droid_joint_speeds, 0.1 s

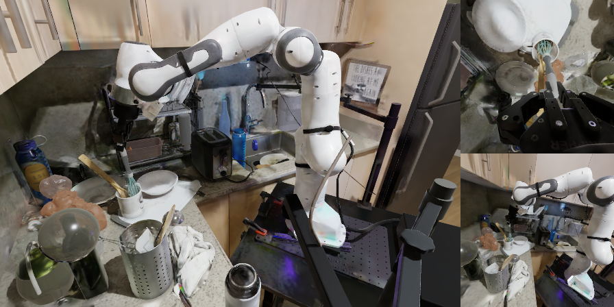R joints 30 7 -6 -108 4 132 -10, 608 278 459, 25 15 -96, -50 87 1, 16. Camera -67 775 818, 40 -79 -46, -89 -45 0

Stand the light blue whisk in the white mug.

[-0.03, 0.38, 0.02, 0.45, 0.00, -0.31, -0.02, 1.00]
